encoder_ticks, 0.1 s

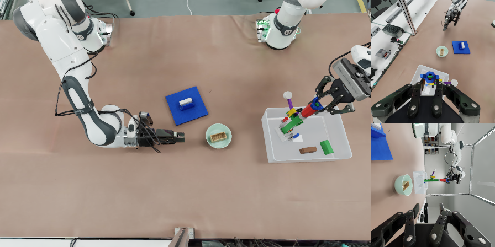R joints 19 52 7 -87 107 109 127, 619 6 179, 2 100 2, 0 -2 100, 58. L joints -87 -49 77 -125 26 126 48, 556 465 325, 18 -47 -87, -93 -37 1, 31. Camera 871 50 1022, -35 -4 -94, 0 100 -4
2263,2638,2126,1062,3263,3286,3494,58,1063,1489,2919,623,2349,3485,2593,31

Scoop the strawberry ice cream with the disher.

2263,2638,2126,1062,3263,3286,3494,58,1068,1488,2883,656,2330,3436,2585,0
